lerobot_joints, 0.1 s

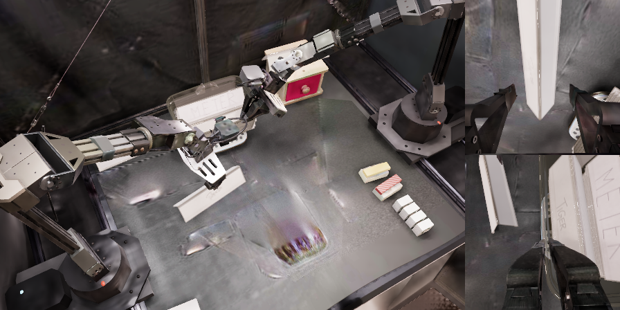R joints -31 10 24 54 24 -72, 197 -8 117, 3 71 -71, 100 -5 -1, 3. L joints 16 -5 38 -1 45 4, 96 153 89, 3 -19 -98, 98 18 -1, 63. Camera -388 331 928, 50 -26 -82, -46 -89 0
{"right_j1.pos": -31.0, "right_j2.pos": 10.4, "right_j3.pos": 23.6, "right_j4.pos": 53.9, "right_j5.pos": 24.0, "right_j6.pos": -71.8, "right_grip.pos": 4, "left_j1.pos": 16.2, "left_j2.pos": -4.8, "left_j3.pos": 38.0, "left_j4.pos": -0.9, "left_j5.pos": 44.7, "left_j6.pos": 4.4, "left_grip.pos": 99}

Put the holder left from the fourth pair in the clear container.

{"right_j1.pos": -31.0, "right_j2.pos": 10.4, "right_j3.pos": 23.6, "right_j4.pos": 53.9, "right_j5.pos": 24.0, "right_j6.pos": -71.8, "right_grip.pos": 0, "left_j1.pos": 15.6, "left_j2.pos": -3.1, "left_j3.pos": 38.8, "left_j4.pos": -1.0, "left_j5.pos": 43.3, "left_j6.pos": 3.9, "left_grip.pos": 100}
